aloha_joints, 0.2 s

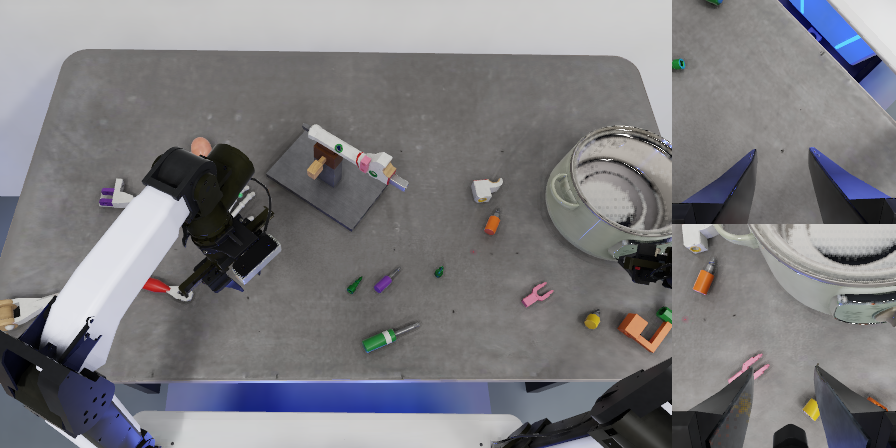R joints -47 92 82 -65 -31 -36, 293 -488 178, 48 18 -86, -6 -97 -24, 36. L joints -27 99 99 -91 16 108, 255 127 197, -18 -23 -96, -73 69 -3, 32. Camera -1 4 928, 43 -2 -90, 0 -100 2
[-0.467, 1.729, 1.727, -1.587, 0.282, 1.883, 0.36, -0.815, 1.608, 1.428, -1.128, -0.536, -0.635, 0.41]

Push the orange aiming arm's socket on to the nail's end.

[-0.467, 1.729, 1.727, -1.587, 0.282, 1.883, 0.37, -0.904, 1.725, 1.480, -1.094, -0.459, -0.547, 0.42]
